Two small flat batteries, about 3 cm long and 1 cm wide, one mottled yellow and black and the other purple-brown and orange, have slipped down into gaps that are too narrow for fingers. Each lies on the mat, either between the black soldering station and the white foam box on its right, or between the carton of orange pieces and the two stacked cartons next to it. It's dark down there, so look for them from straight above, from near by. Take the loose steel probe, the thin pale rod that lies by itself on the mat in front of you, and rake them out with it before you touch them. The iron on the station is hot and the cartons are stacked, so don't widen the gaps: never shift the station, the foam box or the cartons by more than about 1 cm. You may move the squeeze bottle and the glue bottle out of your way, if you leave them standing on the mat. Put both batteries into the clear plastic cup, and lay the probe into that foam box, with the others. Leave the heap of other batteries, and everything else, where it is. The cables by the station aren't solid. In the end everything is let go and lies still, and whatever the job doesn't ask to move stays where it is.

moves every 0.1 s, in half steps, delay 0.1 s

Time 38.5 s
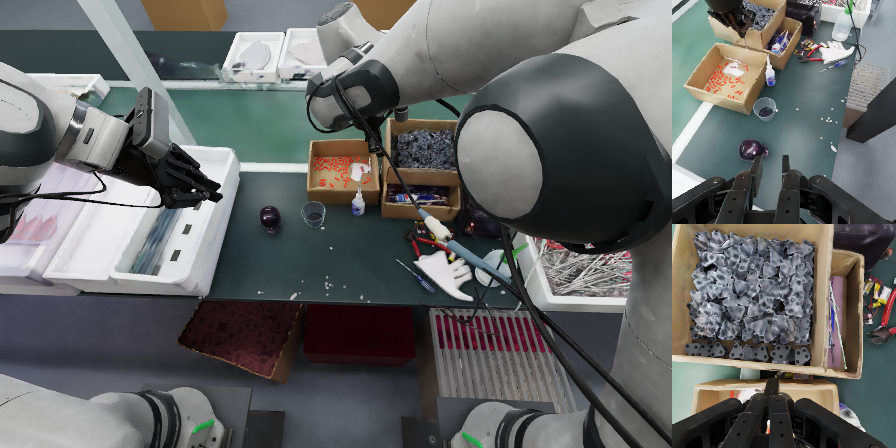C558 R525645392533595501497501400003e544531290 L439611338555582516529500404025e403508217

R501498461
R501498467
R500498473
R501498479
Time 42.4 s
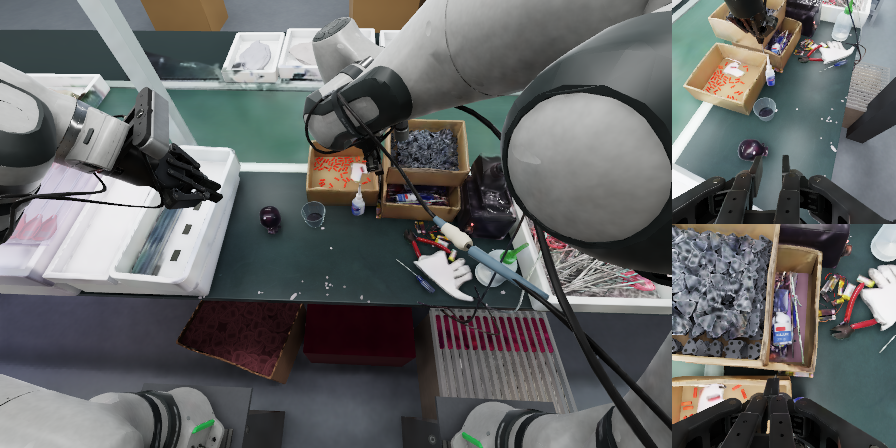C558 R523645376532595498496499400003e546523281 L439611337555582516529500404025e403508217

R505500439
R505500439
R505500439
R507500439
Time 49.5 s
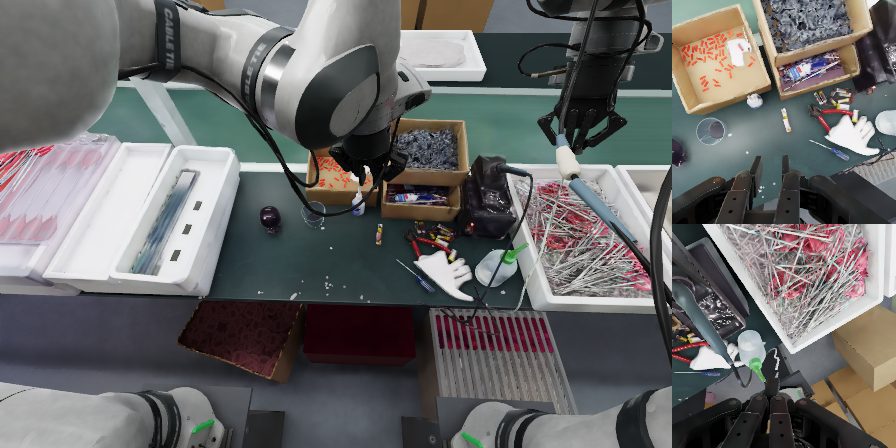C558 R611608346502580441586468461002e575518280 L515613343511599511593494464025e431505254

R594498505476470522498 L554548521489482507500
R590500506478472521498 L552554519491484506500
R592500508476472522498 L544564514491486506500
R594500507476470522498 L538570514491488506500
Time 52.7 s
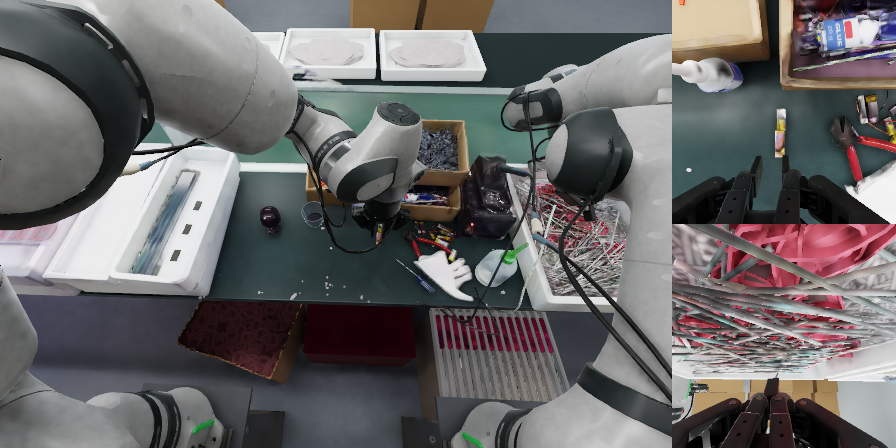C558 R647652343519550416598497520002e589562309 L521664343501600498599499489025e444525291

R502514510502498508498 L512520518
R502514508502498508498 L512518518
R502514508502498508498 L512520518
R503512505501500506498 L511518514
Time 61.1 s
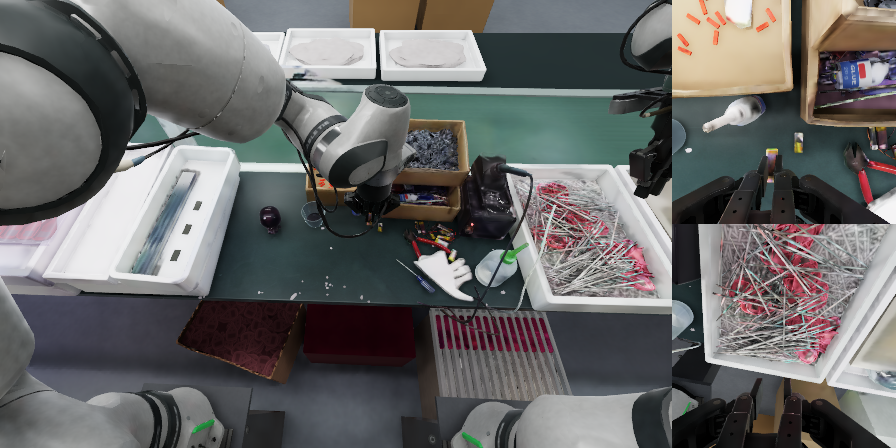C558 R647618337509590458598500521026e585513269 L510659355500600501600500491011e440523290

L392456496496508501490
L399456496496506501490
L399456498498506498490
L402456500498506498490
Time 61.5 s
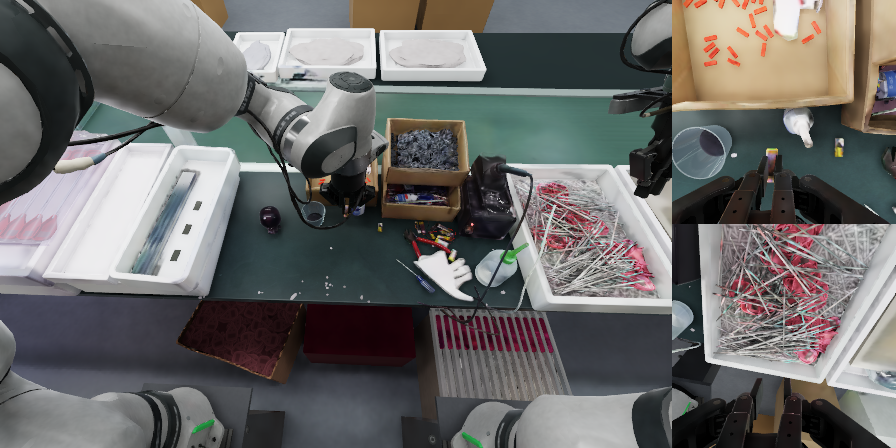C558 R647618337509590458598500521026e585513269 L497657359499600500599501489011e434520288

L407458499500506498490
L423462495500506498490
L439474491500506498490
L452482488
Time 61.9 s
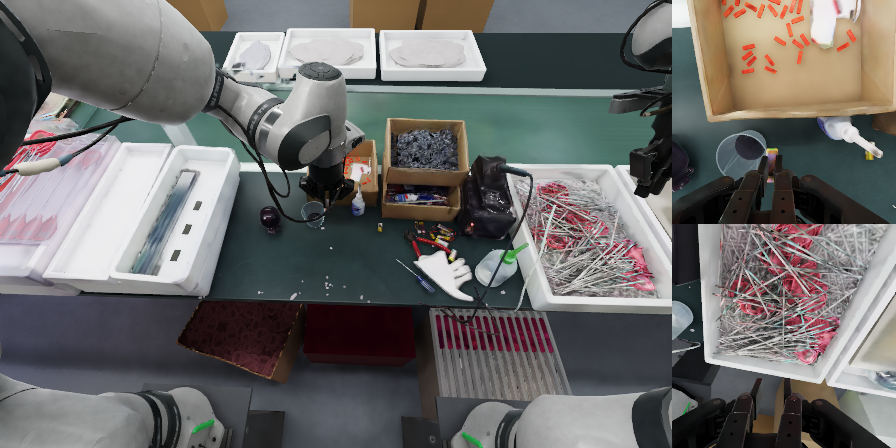C558 R647618337509590458598500521026e585513269 L487656362499600499599501489011e431518287

L460488487
L466490487
L471490488
L471490490502504498490
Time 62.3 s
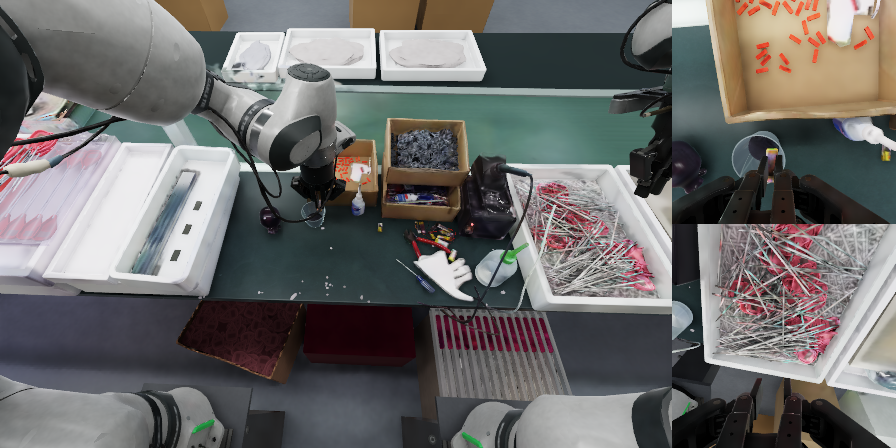C558 R647618337509590458598500521026e585513269 L484658362498600499599502488011e430518287

L473490492502504498490
L474492494501506496490
L476492495503506495490
L482490492503504495490
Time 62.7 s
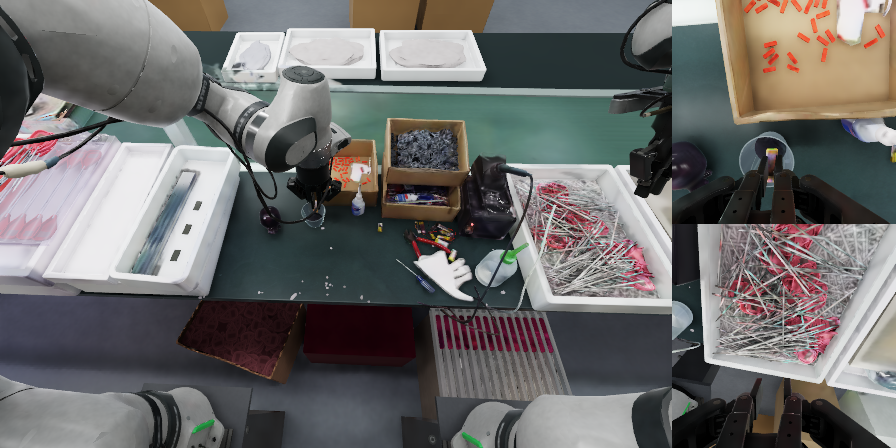C558 R647618337509590458598500521026e585513269 L481659362498600499599501488011e430518287

L486488491
L490486490
L491484490
L491484490
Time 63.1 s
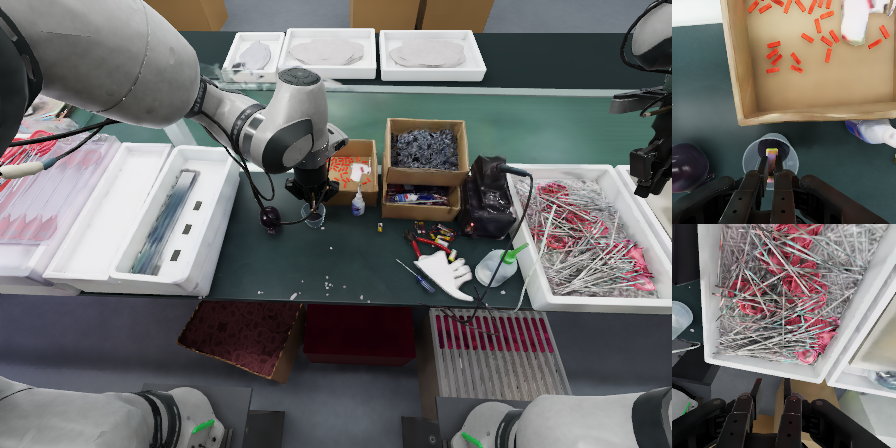C558 R647618337509590458598500521026e585513269 L481659363499600499599501488011e429518287

L491484490
L491482490
L495484489
L500486492
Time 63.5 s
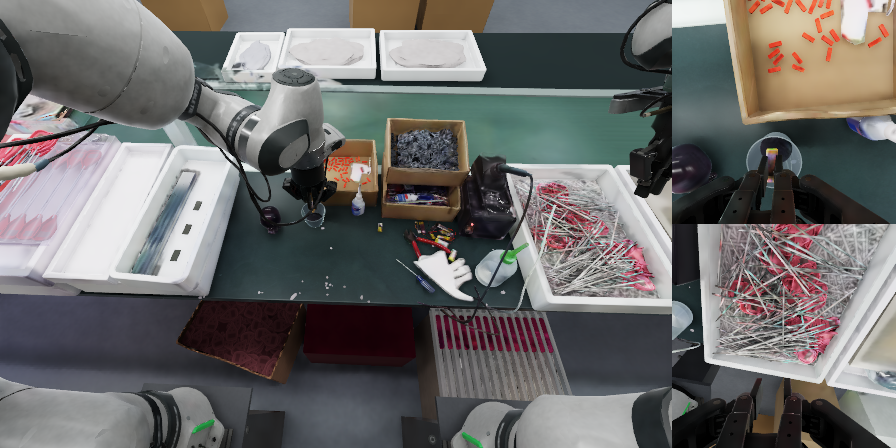C558 R647618337509590458598500521026e585513269 L479658362500600500599500487011e429517286

L503494493
L503498497
hold
L501504504
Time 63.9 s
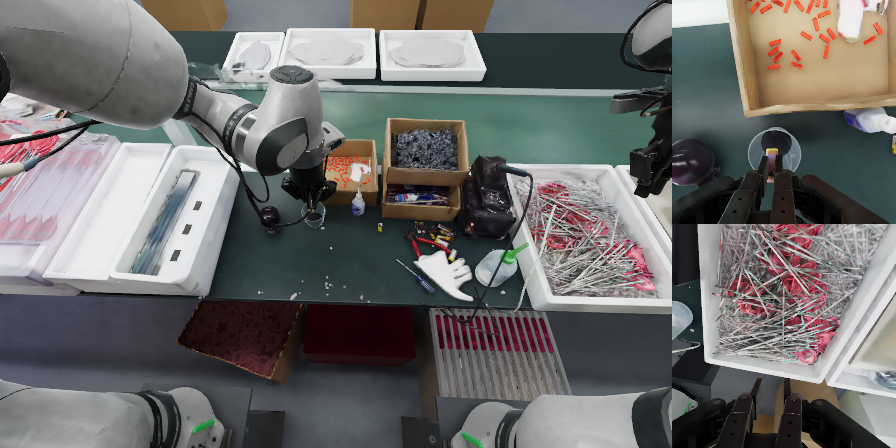C558 R647618337509590458598500521026e585513269 L479656361500600500599500486011e428516284

L501504504
L501504504
L503504503
L503504503
L503504503
L503504503
L503504503
L503520503
L503532503
L503540503
L501542506
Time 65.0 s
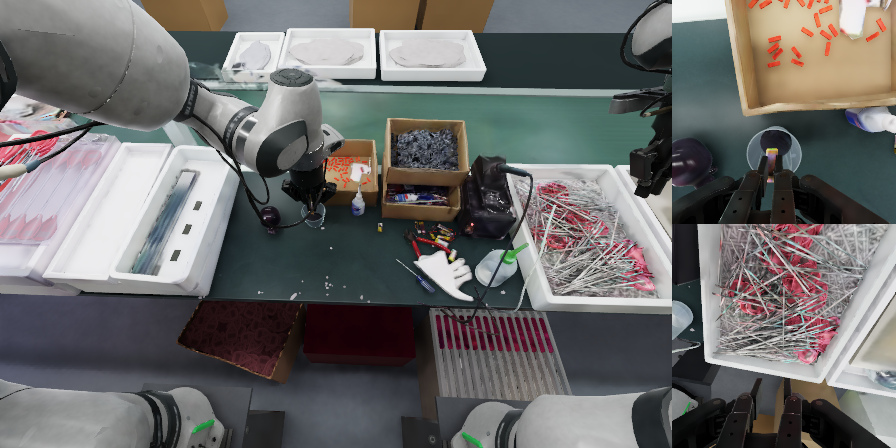C558 R647618337509590457598500521026e585513269 L480659360501600499599499487011e428517286

L500536508
L498530511
L499526513
L499522515503502505490
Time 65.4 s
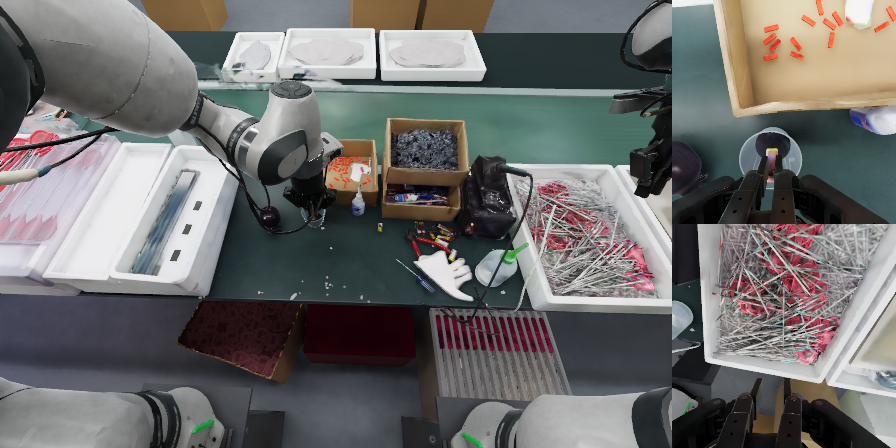C558 R647618337509590457598500521026e585513269 L480664359502600498599498487011e428519289

L501522514503502505490
L501518514503500505490
L501514514505500505490
L501508512505500505490
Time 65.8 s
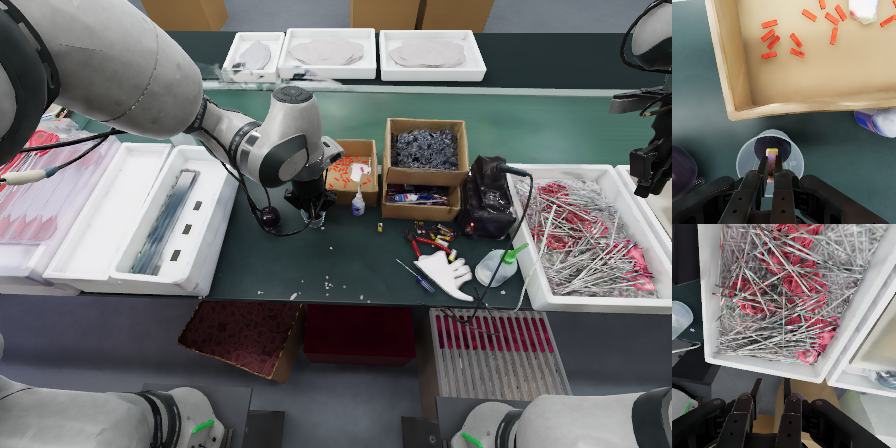C558 R647618337509590457598500521026e585513269 L480666360502600497599498486011e429520290

L499506513505498505490
L499502513505498503490
L499502513505498503490
L500502510
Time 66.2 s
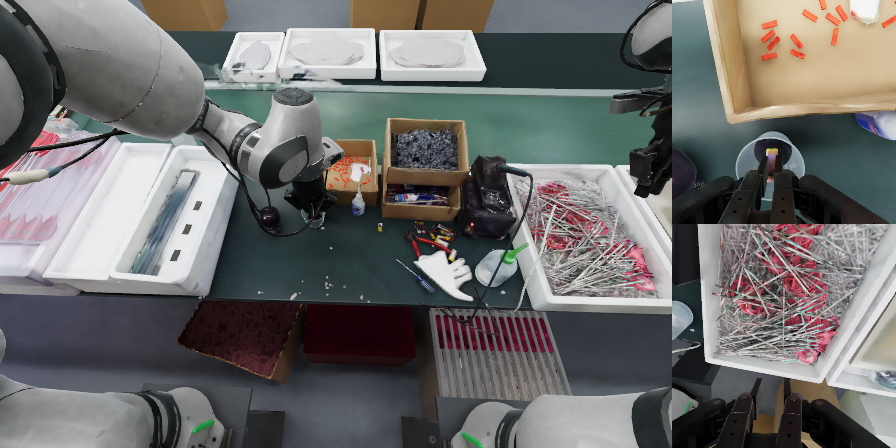C558 R647618337509590457598500521026e585513269 L480667360501600499599499486011e429521291

L501502506
L501502504
hold
hold
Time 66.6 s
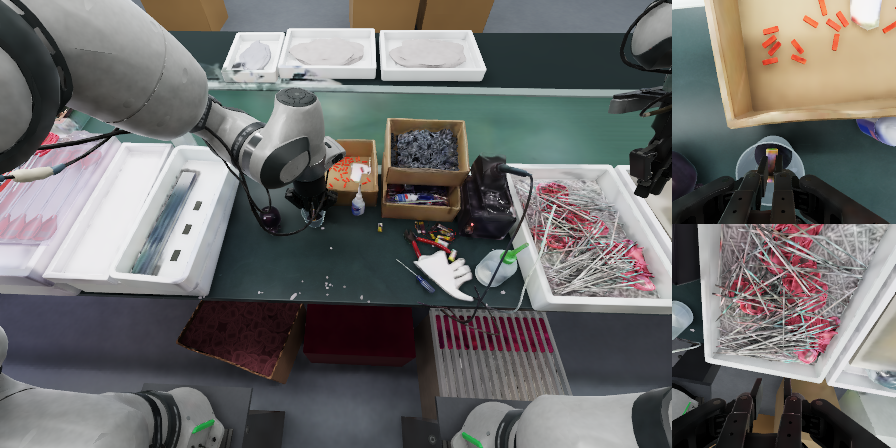C558 R647618337509590457598500521026e585513269 L480667361500600500599500486011e430521291

hold
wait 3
L500500498500500500514
L500500498500500500506
L500500498500500500506
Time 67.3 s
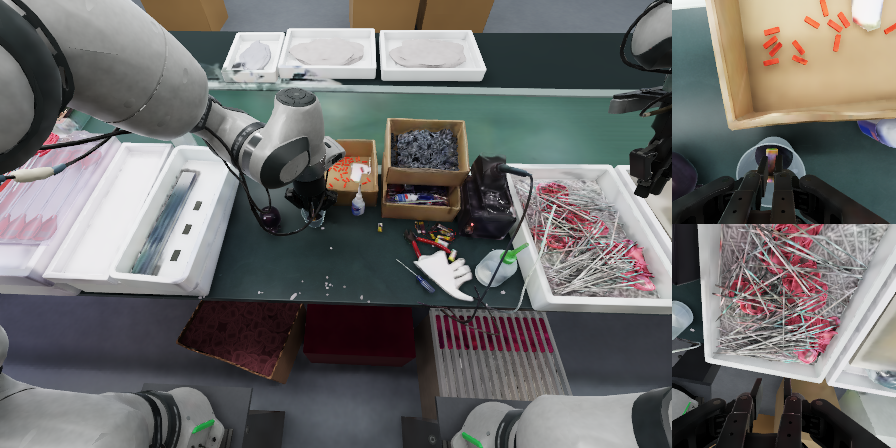C558 R647618337509590457598500521026e585513269 L480667361500600500599500486019e430521291

hold
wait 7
L502456498
L503412497
L531404493
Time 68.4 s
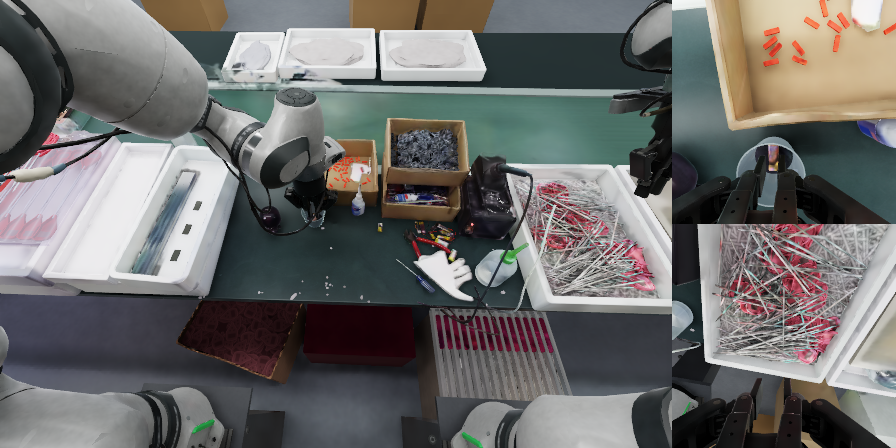C558 R647618337509590457598500521026e585513269 L480665362500600501599500487017e430520289

L556410483500500502500
L568430474500502502500
L581458469500500502500
L587478468
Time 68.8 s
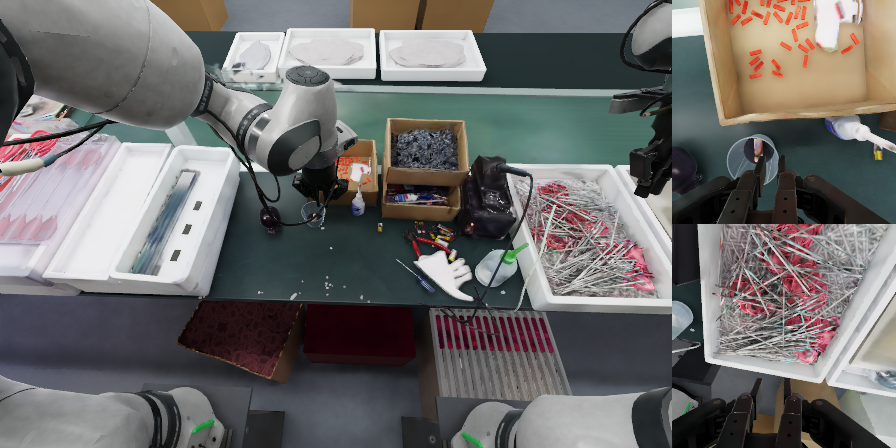C558 R647618337509590457598500521026e585513269 L492655361501600504599499486017e432517285

L588488472500498502500
L589492478
L592496481500498502500
L591500485500498502500
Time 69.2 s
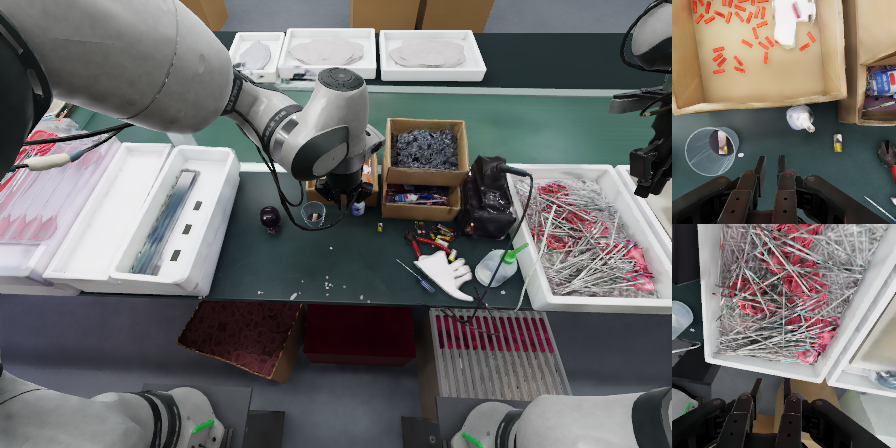C558 R647618337509590457598500521026e585513269 L504653357502600506599499486017e436518284

L591508487501498504500
L590516490503500503500
L583520493
L561518498
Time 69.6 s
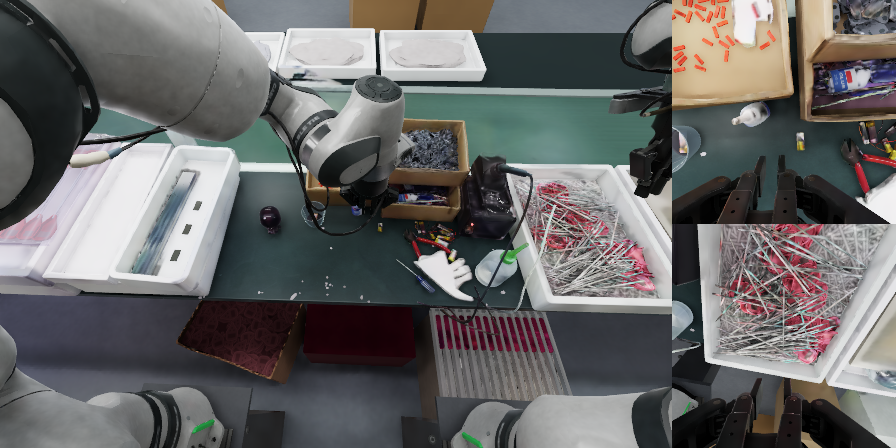C558 R647618337509590457598500521026e585513269 L520655353503600509599498485017e442521286

L536530506501498504500
L517536511
L507540511
L509536510
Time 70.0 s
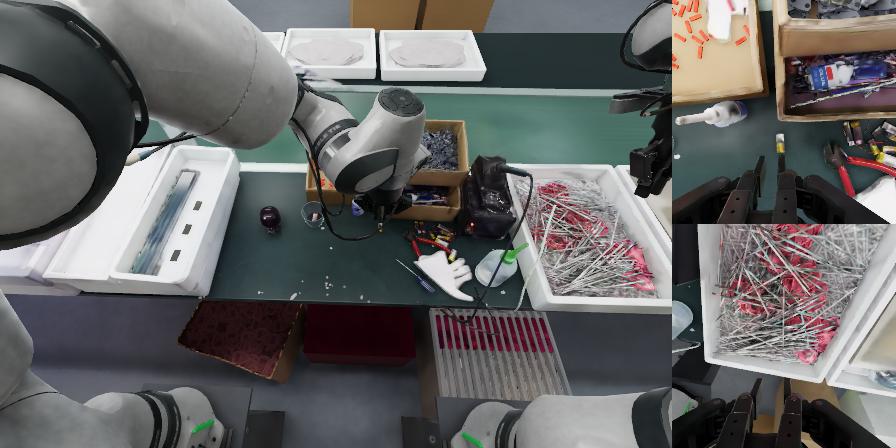C558 R647618337509590457598500521026e585513269 L522659352502600509599499485017e445524288

L510530510
L512524509
L512522509
L510520510
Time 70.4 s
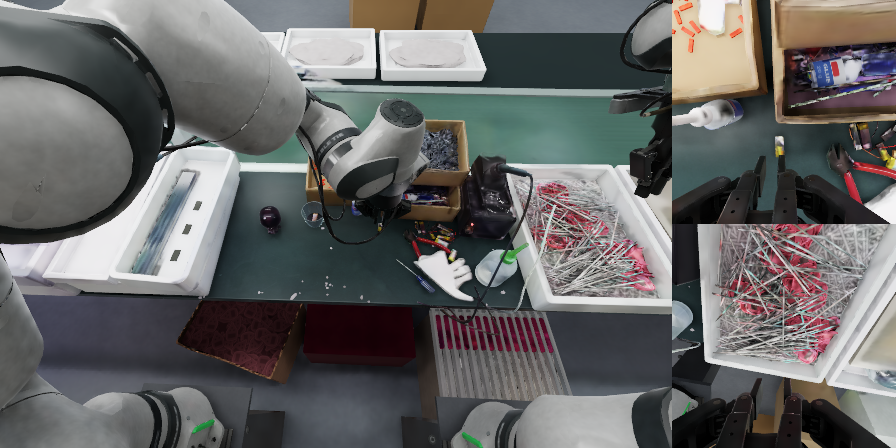C558 R647618337509590457598500521026e585513269 L523664352501600509599500486017e447526290

L510520510
L510516510
L509510510
L507506511
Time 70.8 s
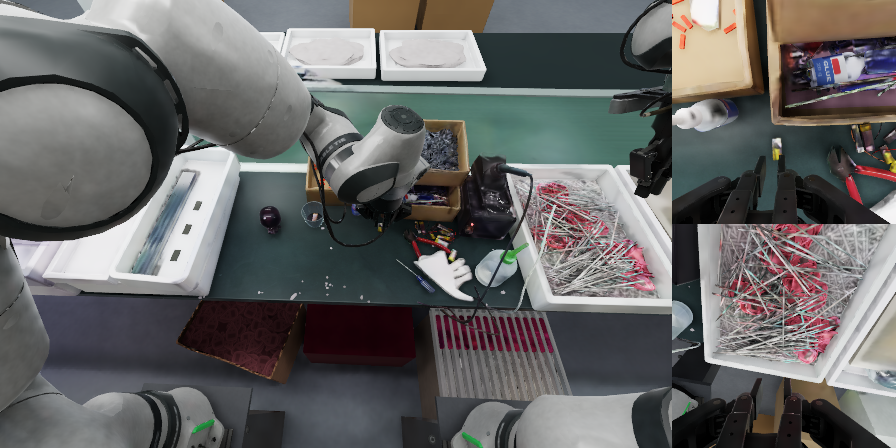C558 R647618337509590457598500521026e585513269 L524666352501600509599500486017e448528291

L507502511
L505500511
L506500509
L503500505
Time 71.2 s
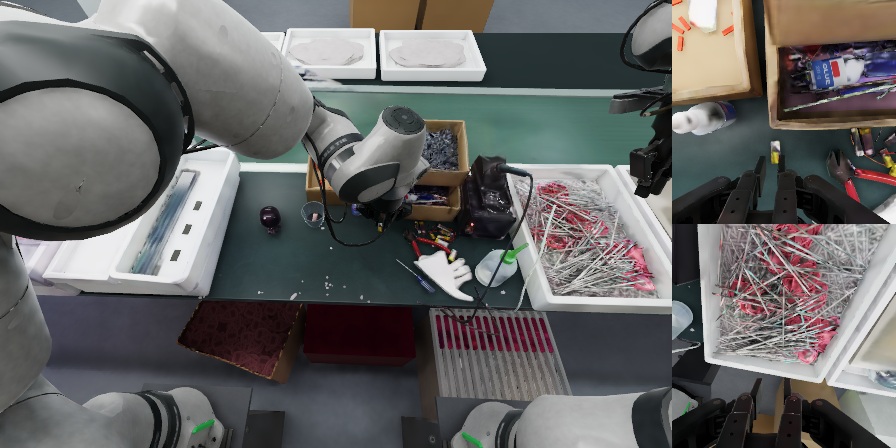C558 R647618337509590457598500521026e585513269 L524666353502600509599500486017e449528291

hold
hold
hold
hold
